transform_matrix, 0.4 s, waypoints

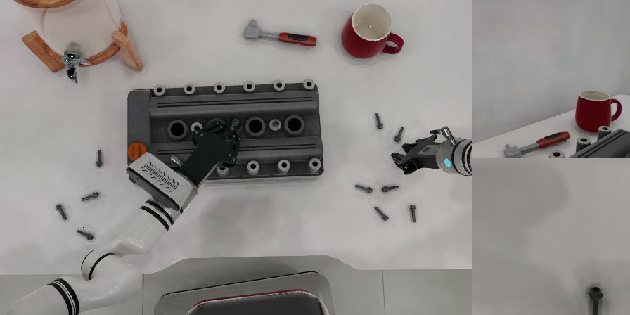R 323 -325 40, 26 21 -94, -54 84 4, 22. L 387 -5 116, 71 -65 -26, -67 -74 2, 12. Camera 160 12 972, 20 -2 -98, -10 -99 0
right matrix: -0.800 -0.540 0.261 0.323 -0.500 0.841 0.207 -0.325 -0.331 0.035 -0.943 0.040; gripper: 0.022
left matrix: 0.207 -0.673 0.710 0.387 -0.163 -0.739 -0.654 -0.005 0.965 0.020 -0.263 0.116; gripper: 0.012

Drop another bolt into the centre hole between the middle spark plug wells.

right matrix: -0.765 -0.578 0.284 0.327 -0.543 0.816 0.197 -0.323 -0.345 -0.004 -0.938 0.041; gripper: 0.023
left matrix: 0.167 -0.693 0.702 0.389 -0.169 -0.721 -0.672 -0.005 0.971 -0.006 -0.237 0.116; gripper: 0.000
